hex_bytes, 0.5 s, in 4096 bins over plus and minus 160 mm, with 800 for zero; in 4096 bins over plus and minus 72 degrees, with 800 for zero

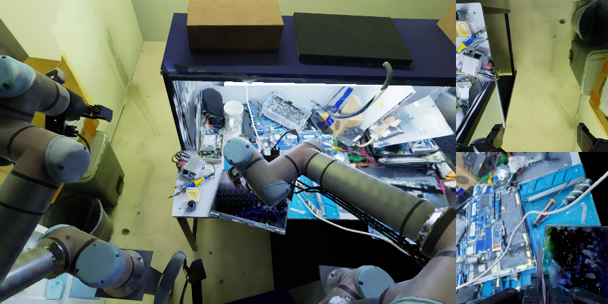R 145 802 434, 36 88 30, -9 35 -93, 7. L -389 578 488, 2 89 46, -100 -1 6, 87. Camera 992, 2 84 54, 100 -2 0

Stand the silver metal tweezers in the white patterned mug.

7C57C680E8127EB820EC380080080080080080000A
